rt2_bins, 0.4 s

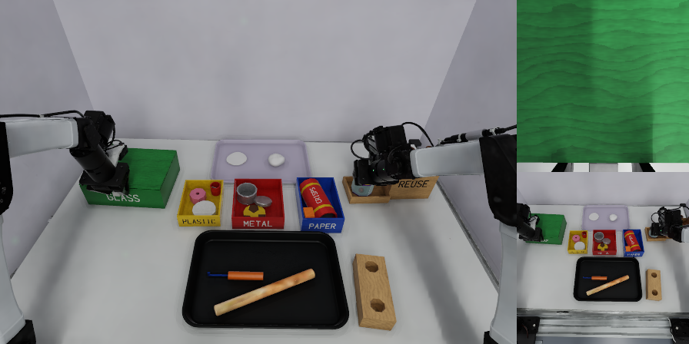R 522 -298 70, 69 4 -72, -5 100 0, 61. L 438 378 75, 28 -2 -96, -6 -100 0, 44. Camera -169 5 677, 75 0 -66, 1 -100 1

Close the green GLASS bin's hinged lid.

0 125 127 126 126 131 128 54 108 128 158 128 136 127 135
